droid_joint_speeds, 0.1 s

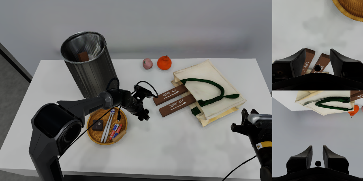R joints -11 55 -9 -6 -21 4, 276 -318 270, 95 -6 -31, 6 100 1, 22. L joints -32 116 -68 -14 29 22, 346 63 106, 18 -28 -94, 68 73 -8, 52. Camera -9 7 851, 54 10 -84, 7 -99 -8

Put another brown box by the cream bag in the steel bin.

[0.00, 0.00, 0.00, 0.00, 0.00, 0.00, 0.77, -0.15, 0.66, -0.59, -0.80, -0.27, 1.35, 0.37]
